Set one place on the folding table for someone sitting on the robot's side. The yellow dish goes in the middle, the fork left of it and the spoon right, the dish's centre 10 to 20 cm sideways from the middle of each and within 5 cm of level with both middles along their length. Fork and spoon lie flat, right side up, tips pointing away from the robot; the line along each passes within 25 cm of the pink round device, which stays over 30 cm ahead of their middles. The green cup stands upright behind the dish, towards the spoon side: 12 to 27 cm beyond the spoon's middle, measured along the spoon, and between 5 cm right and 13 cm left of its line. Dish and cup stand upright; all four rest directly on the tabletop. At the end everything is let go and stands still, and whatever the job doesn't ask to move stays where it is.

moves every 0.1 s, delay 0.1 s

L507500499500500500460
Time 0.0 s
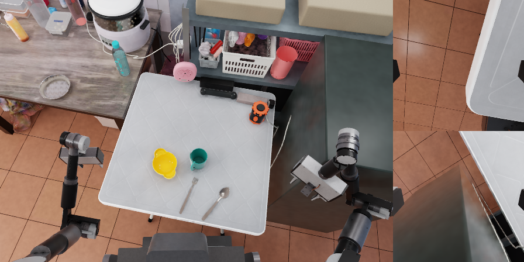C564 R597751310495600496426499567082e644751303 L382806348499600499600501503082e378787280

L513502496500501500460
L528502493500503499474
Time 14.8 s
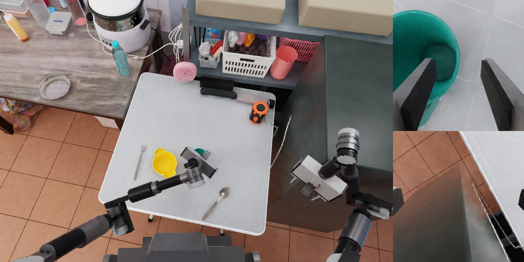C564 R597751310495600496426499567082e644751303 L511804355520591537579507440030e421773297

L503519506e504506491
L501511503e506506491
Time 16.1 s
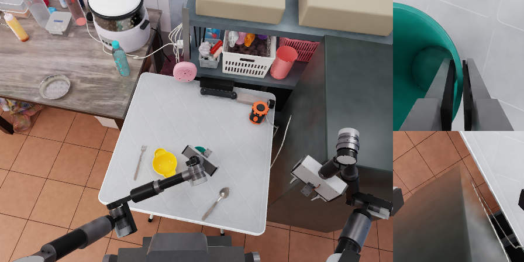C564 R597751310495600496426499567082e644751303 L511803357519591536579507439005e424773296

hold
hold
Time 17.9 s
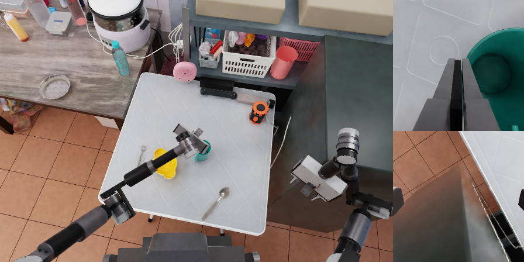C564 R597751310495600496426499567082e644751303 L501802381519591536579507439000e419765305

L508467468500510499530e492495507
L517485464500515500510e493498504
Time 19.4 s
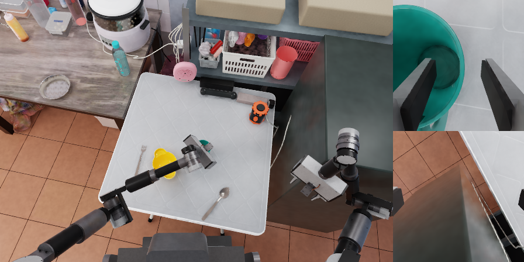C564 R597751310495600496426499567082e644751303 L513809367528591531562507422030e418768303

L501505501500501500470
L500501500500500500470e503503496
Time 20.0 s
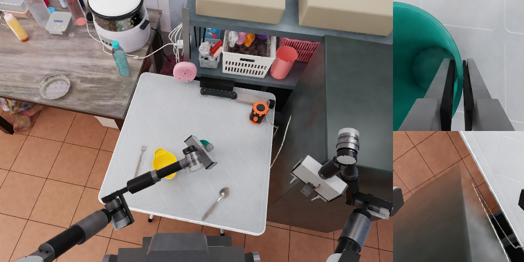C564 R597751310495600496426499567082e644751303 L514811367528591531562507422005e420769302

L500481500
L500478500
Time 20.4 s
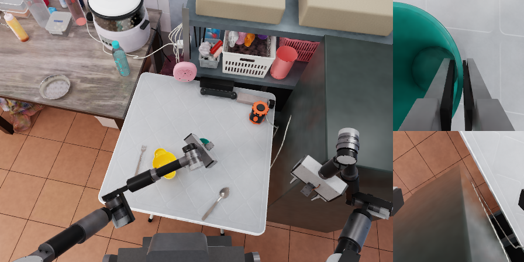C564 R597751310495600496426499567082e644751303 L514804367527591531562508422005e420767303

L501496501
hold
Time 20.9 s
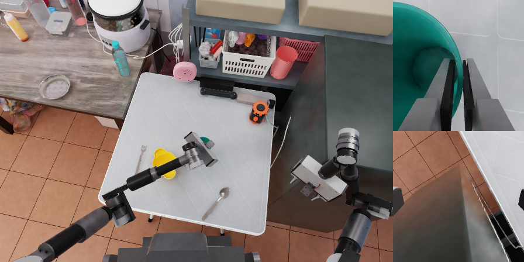C564 R597751310495600496426499567082e644751303 L514802367528591531562507422005e421766304

L482501521
L474502531
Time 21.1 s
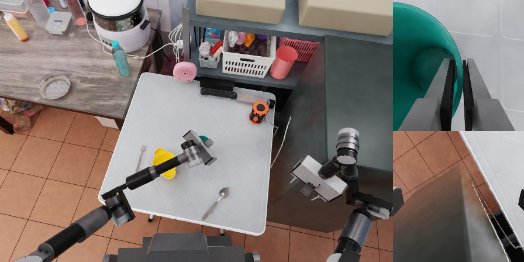C564 R597751310495600496426499567082e644751303 L512802370528591530562507422005e419765305

L471508535
L471513536
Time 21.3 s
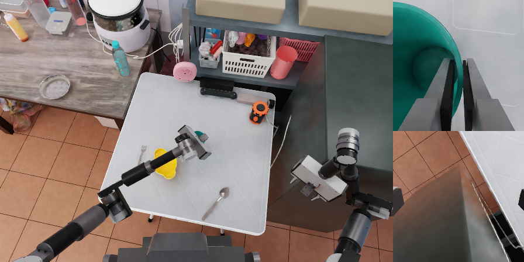C564 R597751310495600496426499567082e644751303 L506803377528591530562507422005e416765307

L479516523e484495508
L490516511e489498504
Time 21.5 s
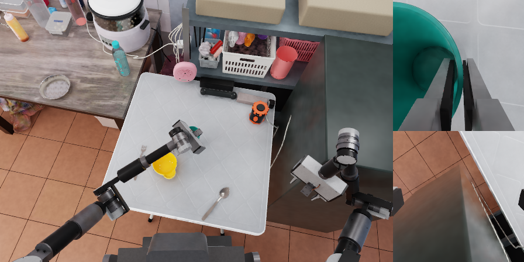C564 R597751310495600496426499567082e644751303 L500806383528591530562507422005e412764308

L495513505
L498509501
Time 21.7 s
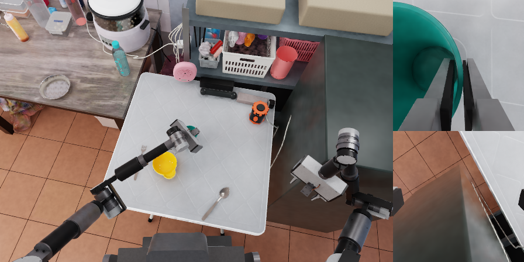C564 R597751310495600496426499567082e644751303 L498809385528591531562507422005e410763309

L500505500500501500526
L500502500500501500526
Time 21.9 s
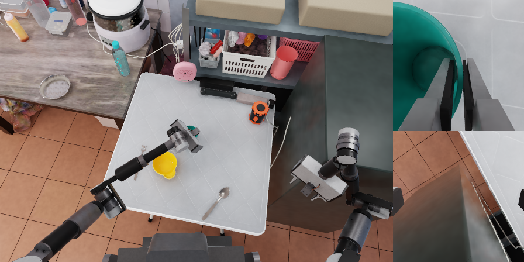C564 R597751310495600496426499567082e644751303 L499810386528591531562507422014e410764309

L500500500500500500508
hold
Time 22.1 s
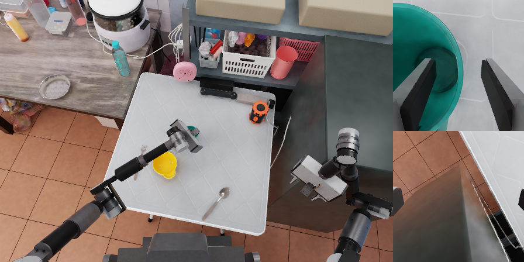C564 R597751310495600496426499567082e644751303 L499810386528591531562507422030e410764309

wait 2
L498494498
L496487496
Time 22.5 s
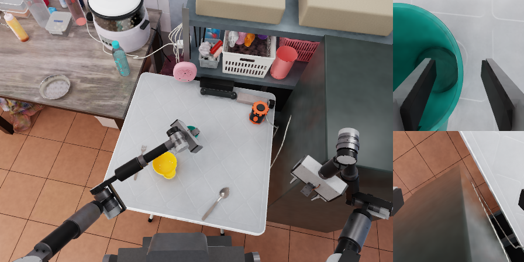C564 R597751310495600496426499567082e644751303 L499810386528591531561507421030e409764309

L492472492499499500500
L488459489
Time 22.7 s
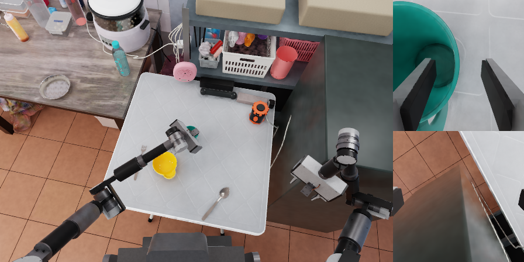C564 R597751310495600496426499567082e644751303 L497806384528591530561507421030e409763309

L504474471498498499500
L518496453497497500500
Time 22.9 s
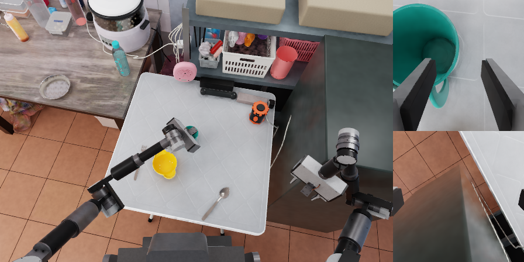C564 R597751310495600496426499567082e644751303 L496798380527592529563506422030e408763310

L524507444496497500500
L525511443495496499500
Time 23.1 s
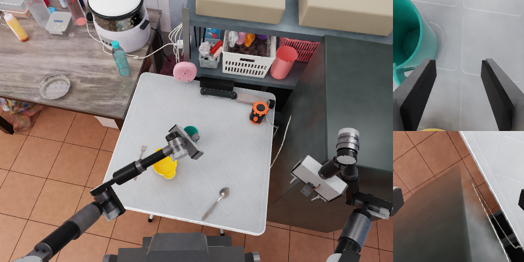C564 R597751310495600496426499567082e644751303 L500798369526592528565504424030e410766307

L526513442494496500500
L525513442494496500500
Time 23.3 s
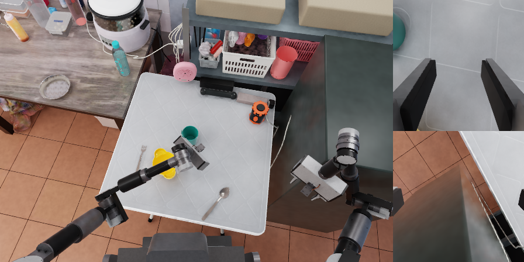C564 R597751310495600496426499567082e644751303 L505801357526593525568501427030e414770303

L525512442494495499500
L525513442494495499500
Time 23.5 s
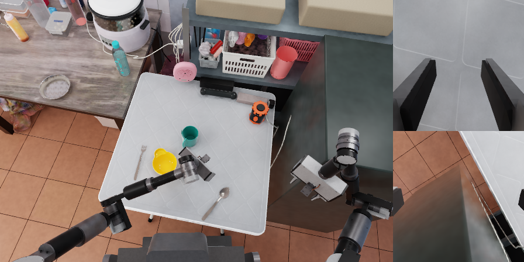C564 R597751310495600496426499567082e644751303 L511804345525594522571498429030e419773298

L525516443495496499500e524519464
L525518444495497499500e523519460
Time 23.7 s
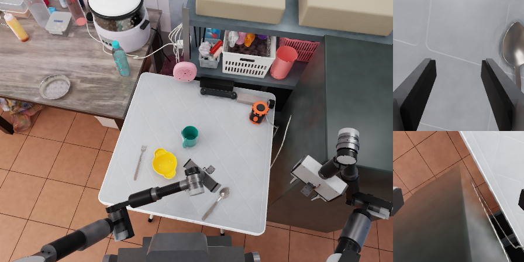C564 R597751310495600496426499567082e644751303 L516807333525595519573495432030e424777291

L521524451495497499500
L517528461497498499500
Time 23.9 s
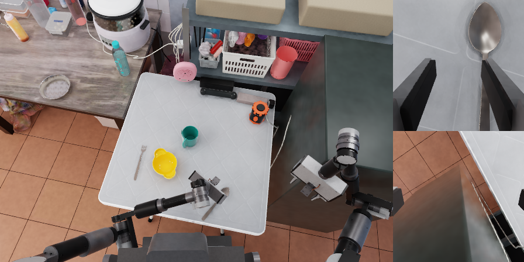C564 R597751310495600496426499567082e644751303 L522811322526595517575491434030e429781283

L509524478
L503519490
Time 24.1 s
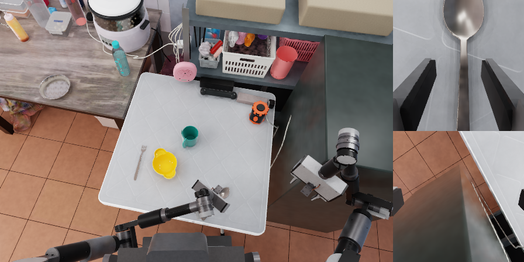C564 R597751310495600496426499567082e644751303 L525817315525595516576490436030e431785276

L500509499
L500502499
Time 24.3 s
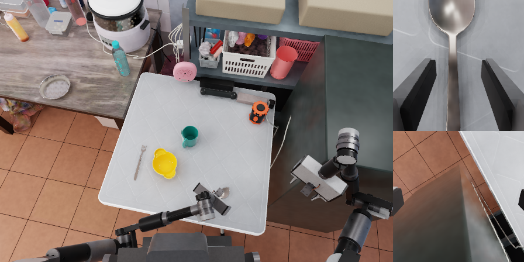C564 R597751310495600496426499567082e644751303 L526819314526595515576490436030e431786273

hold
hold
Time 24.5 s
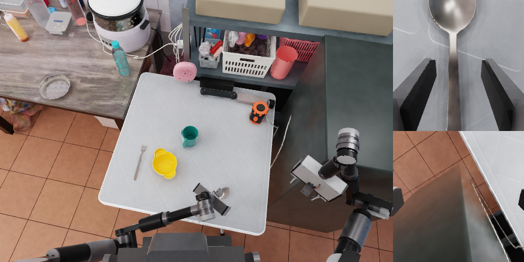C564 R597751310495600496426499567082e644751303 L526820314526595515576490436030e431786273

L499505500
L498510499
L498514498
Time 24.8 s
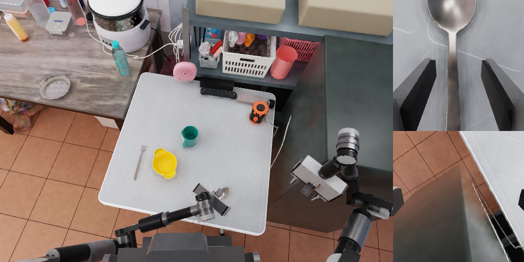C564 R597751310495600496426499567082e644751303 L526821314526595515576489436030e431786272

L499516498499499500500
L499513499e503505487
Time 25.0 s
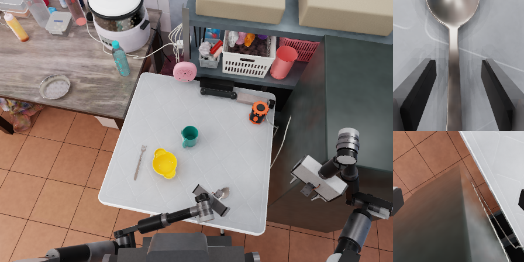C564 R597751310495600496426499567082e644751303 L525824313526595515576489436030e430787271

L499509500e504504486
L501504498500500500470
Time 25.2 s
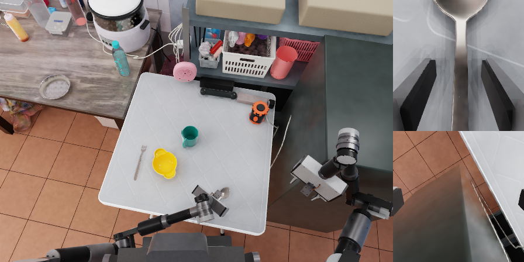C564 R597751310495600496426499567082e644751303 L524827314525596515576490436030e430788268

L500501499500500500470
L500500500500500500492
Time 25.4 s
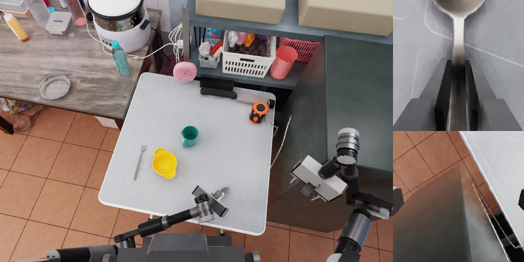C564 R597751310495600496426499567082e644751303 L525828313526596515577489437009e430789267

L500500500500500500492
L500500500500500500492
L500490500
L500481500
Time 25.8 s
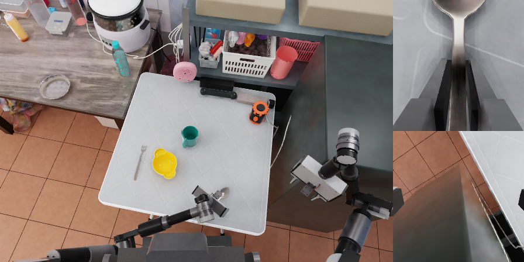C564 R597751310495600496426499567082e644751303 L524827313525596515577490437009e431789267

L501478500
L501478500
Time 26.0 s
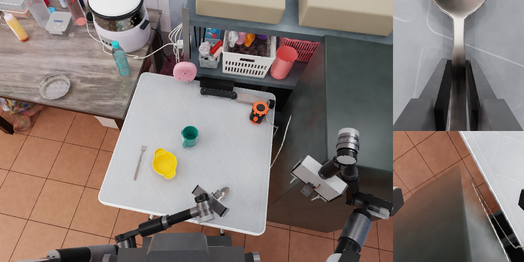C564 R597751310495600496426499567082e644751303 L524823313525596515576490436009e432788268

L501487501
L500496502
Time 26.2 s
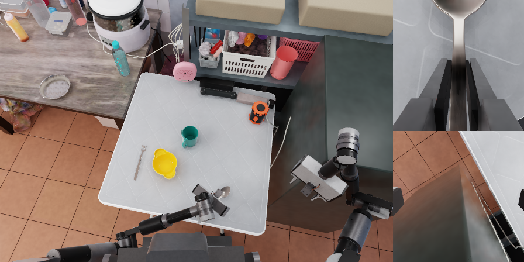C564 R597751310495600496426499567082e644751303 L525819313526596515576489436009e432787270

hold
hold
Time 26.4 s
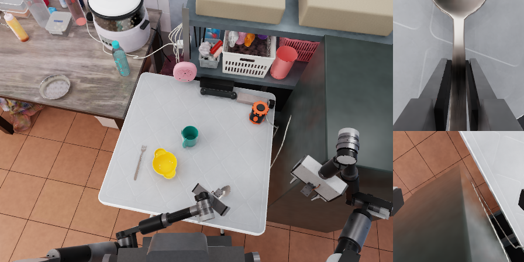C564 R597751310495600496426499567082e644751303 L525819313526595515576489436009e432787270

L497500505500499500492
L493500510500498500492
L485499522500493500492
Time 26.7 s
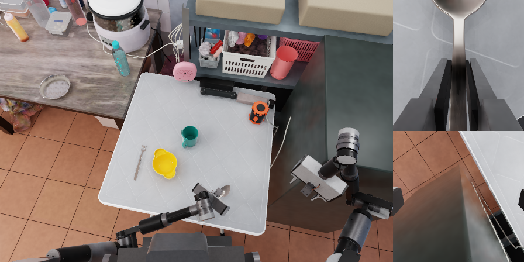C564 R597751310495600496426499567082e644751303 L524818314526595515577489437009e432787271

L479499532500489500492
L473499541500485500492
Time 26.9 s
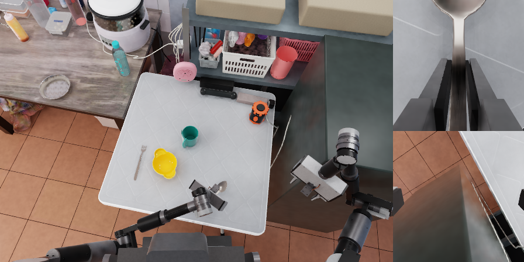C564 R597751310495600496426499567082e644751303 L520818320525595516581489442009e431787272

L469499548500480500492
L467502550500478500492
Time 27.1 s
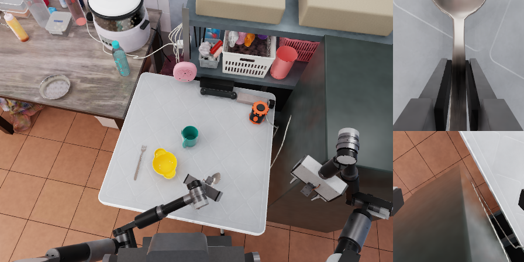C564 R597751310495600496426499567082e644751303 L514818329523595520588489453009e429786274

L467504550500479501492e486494522
L472510542499484501492e482494524
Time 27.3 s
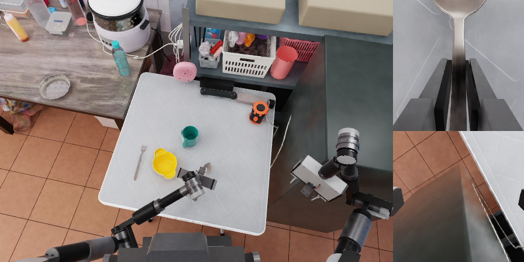C564 R597751310495600496426499567082e644751303 L507818340519596523594489469009e427786276

L476514537500488500492
L485515522500493500492
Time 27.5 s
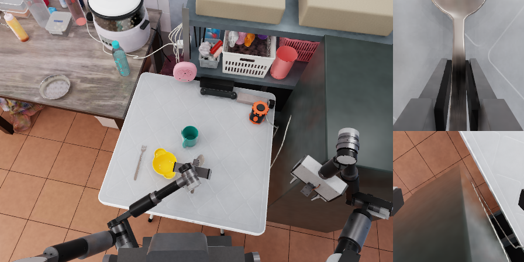C564 R597751310495600496426499567082e644751303 L501821349516596525597489479009e424784281

L493515509500497500492e487499508
L497512503e487499509
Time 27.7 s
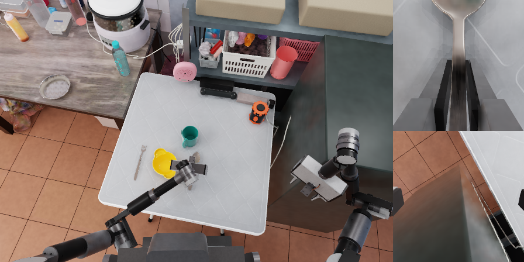C564 R597751310495600496426499567082e644751303 L498825352515596525598489484009e421785282

L498509501
L499505500500500501522
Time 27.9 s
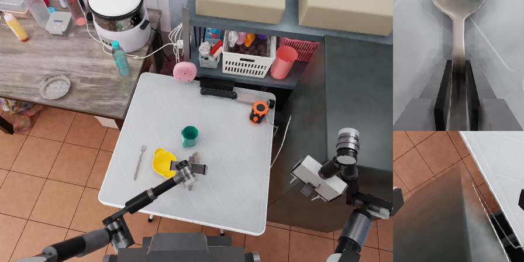C564 R597751310495600496426499567082e644751303 L498827353515596525598489484009e419784283

L500502500500500500522
L500500500500500500506e495499505
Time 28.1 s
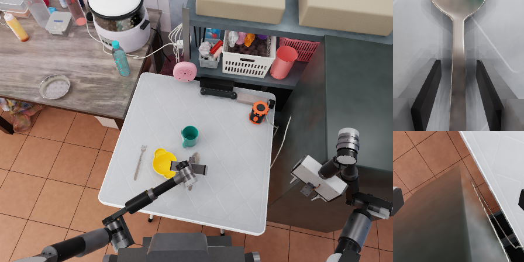C564 R597751310495600496426499567082e644751303 L498827353515596525598489484027e419784284

Le496498505
hold
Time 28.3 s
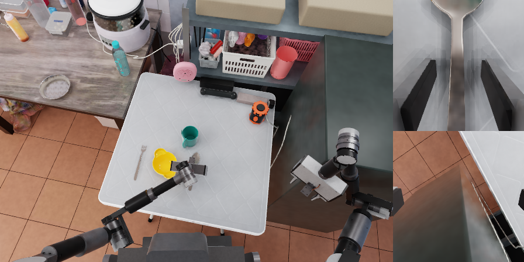C564 R597751310495600496426499567082e644751303 L498828352515596525598489484030e418784284

hold
hold
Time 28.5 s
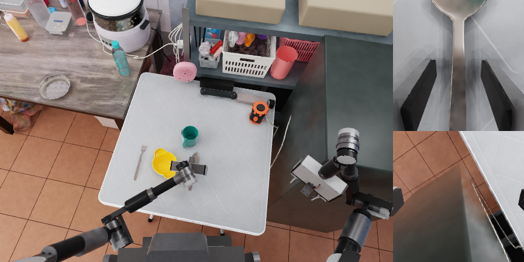C564 R597751310495600496426499567082e644751303 L497828353514596526598489484030e418784285

hold
L500494500
L500487500
L494471501
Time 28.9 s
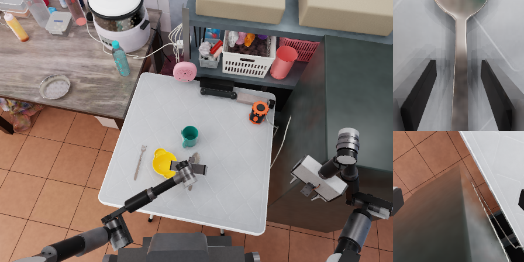C564 R597751310495600496426499567082e644751303 L497826353514596525598490484030e418784285

L487459501
L472458502e481495515
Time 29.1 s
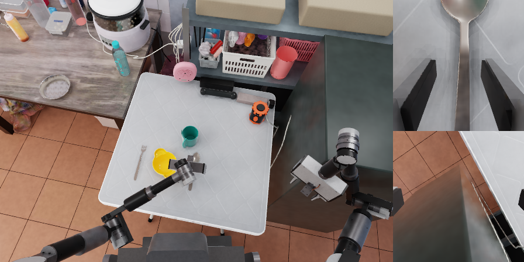C564 R597751310495600496426499567082e644751303 L495819352514596525598490485030e417783287

L458461503e470497515
L448469504
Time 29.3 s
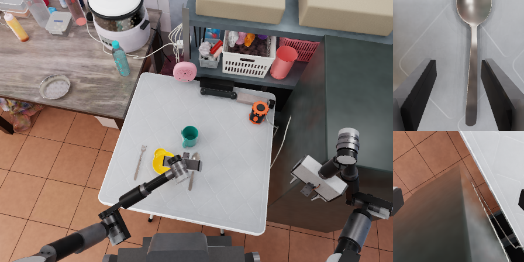C564 R597751310495600496426499567082e644751303 L488810352514596525598489484030e413782289

L445476503
L442480503
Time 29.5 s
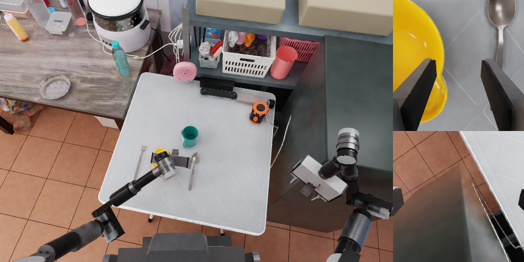C564 R597751310495600496426499567082e644751303 L477803352514596525598489484030e406782291

L441482504
L441483503
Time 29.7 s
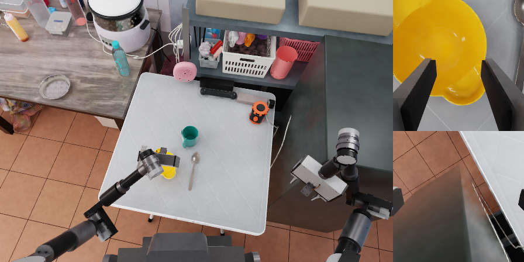C564 R597751310495600496426499567082e644751303 L464799352514596525598489484030e399783291

L440484503
L446491503
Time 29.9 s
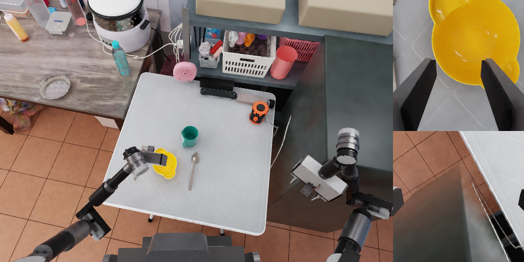C564 R597751310495600496426499567082e644751303 L451796352514596525598489484030e391783290

L452496503
L470504502
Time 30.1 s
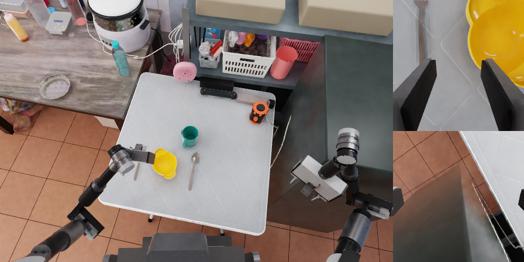C564 R597751310495600496426499567082e644751303 L440793353515596526598489484030e383783289

L487510501
L495507499
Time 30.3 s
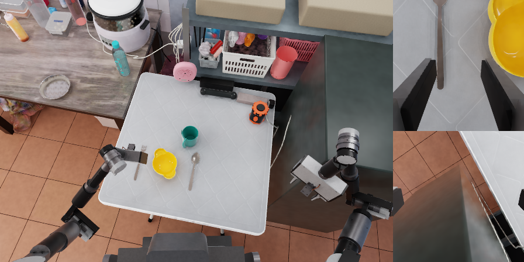C564 R597751310495600496426499567082e644751303 L434795353514596526598490485030e379784288

L498502499
hold
